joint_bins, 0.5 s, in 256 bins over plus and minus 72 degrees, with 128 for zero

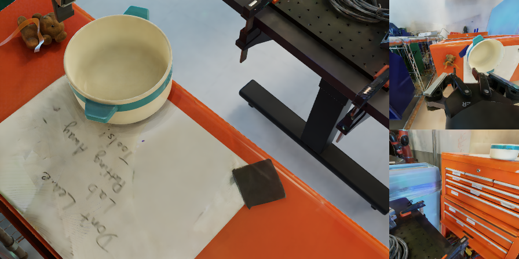R joints -11 28 3 -80 2 115 -10, 728 -101 434, 15 3 -99, -2 100 3, 53. Camera 871 305 874, -31 -35 -88, -75 67 0

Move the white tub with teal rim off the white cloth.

127 114 135 104 133 144 107 129
